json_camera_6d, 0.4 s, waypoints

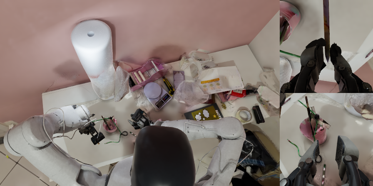R -56 155 1138, -84 -22 49, 47 -73 49, 30. L -301 230 1129, -1 49 87, -77 56 -32, 8. Camera 1303, 2 -38 -92
{"right": {"position": [-0.056, 0.155, 1.138], "rotation": [-0.255, -0.644, -0.721, 0.475, -0.733, 0.487], "gripper": 0.030}, "left": {"position": [-0.301, 0.230, 1.129], "rotation": [0.643, 0.670, -0.372, -0.766, 0.558, -0.319], "gripper": 0.008}}

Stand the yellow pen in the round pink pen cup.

{"right": {"position": [0.022, 0.150, 1.183], "rotation": [-0.255, -0.649, -0.717, 0.491, -0.726, 0.482], "gripper": 0.032}, "left": {"position": [-0.229, 0.166, 1.089], "rotation": [0.628, 0.774, 0.075, -0.704, 0.607, -0.369], "gripper": 0.000}}
